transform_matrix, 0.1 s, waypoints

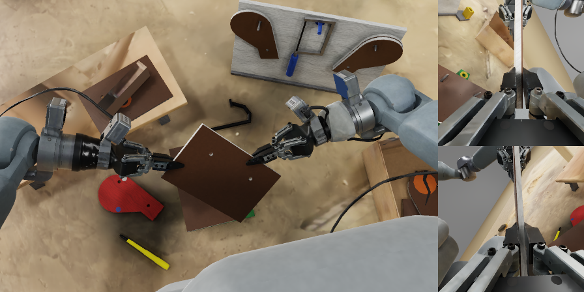R 270 -50 328, -20 98 -9, 65 6 -76, 8. L 287 85 354, -25 -92 -30, -65 -7 76, 8. Camera 112 45 1191, 22 -5 -97, -21 -98 0
right matrix: 0.735 0.648 -0.199 0.270 0.209 0.063 0.976 -0.050 0.645 -0.759 -0.089 0.328; gripper: 0.008
left matrix: 0.718 -0.649 -0.253 0.287 -0.384 -0.066 -0.921 0.085 0.581 0.758 -0.296 0.354; gripper: 0.008

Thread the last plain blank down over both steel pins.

right matrix: 0.736 0.647 -0.200 0.269 0.211 0.061 0.976 -0.049 0.643 -0.760 -0.092 0.327; gripper: 0.000
left matrix: 0.722 -0.647 -0.247 0.287 -0.380 -0.071 -0.922 0.085 0.579 0.760 -0.297 0.354; gripper: 0.031
